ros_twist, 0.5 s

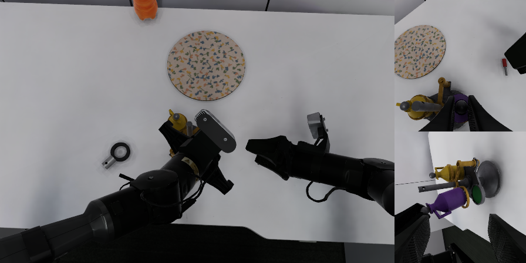R 302 -141 149, 30 86 -42, -14 -39 -91, 60. L 307 -42 180, 58 -32 -75, -65 -74 -19, 13. Camera 104 -28 872, 31 1 -95, 4 -100 0

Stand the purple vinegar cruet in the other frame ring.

right_twist: {linear: {x: 0.000, y: 0.000, z: 0.000}, angular: {x: 0.00, y: 0.00, z: 0.00}}
right_gripper: {position: 0.060}
left_twist: {linear: {x: 0.004, y: 0.003, z: -0.002}, angular: {x: -0.07, y: 0.07, z: 0.00}}
left_gripper: {position: 0.000}
